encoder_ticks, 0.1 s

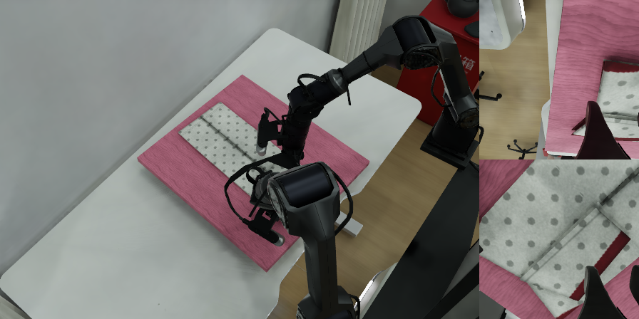R joints 43 122 -76 -5 44 8, 298 -31 156, 8 4 -100, 62 -78 2, 31. L joints -29 109 -42 -54 26 -71, 220 82 127, -4 -40 -91, 100 -1 -4, 36. Camera -43 617 1222, 34 -44 -83, -80 -60 -1
2533,3432,1188,1996,2548,2140,31,1716,3289,1568,1431,2342,1238,36

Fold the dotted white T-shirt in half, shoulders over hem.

2521,3341,1394,2213,2383,1753,37,1716,3289,1568,1431,2342,1238,37
